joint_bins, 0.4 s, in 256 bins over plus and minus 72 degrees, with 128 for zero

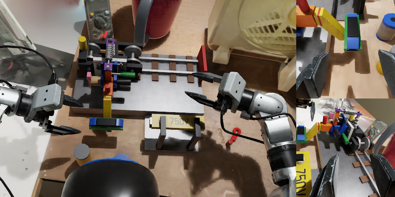R joints -32 -79 22 10 66 -11 60, 324 -169 158, 45 87 -18, 88 -39 28, 39. L joints -51 68 -28 0 -44 21 -79, 275 92 87, -4 -87 -49, -100 5 -1, 60. Camera -3 -2 716, 46 -10 -88, -5 -99 9

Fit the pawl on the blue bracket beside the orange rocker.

124 128 127 141 97 99 130 117 103 126 134 131 115 166 155 255
